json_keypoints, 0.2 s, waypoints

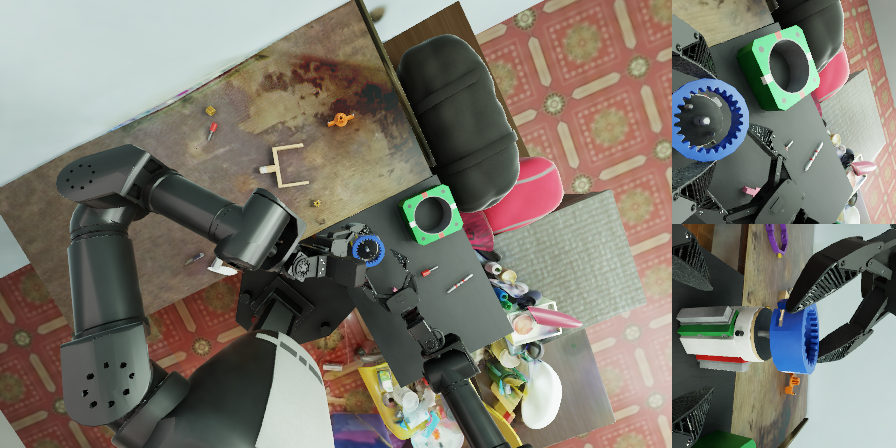R 358 -22 55, 26 93 -27, 96 -26 2, 92. L 368 17 133, 42 -58 -70, -81 -58 -1, 78. Camera 416 173 819, -8 -7 -99, 66 -75 0
{"right": {"points": [326.7, -132.8, 87.0, 304.1, -6.8, 53.2, 411.8, -36.3, 55.9]}, "left": {"points": [317.6, 86.1, 217.5, 328.0, -11.5, 132.9, 407.5, 45.5, 133.5]}}

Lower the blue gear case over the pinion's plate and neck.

{"right": {"points": [327.7, -129.9, 85.9, 306.2, -3.4, 54.0, 413.0, -33.7, 55.2]}, "left": {"points": [317.4, 86.0, 217.7, 345.0, 0.8, 133.1, 390.5, 33.4, 133.6]}}
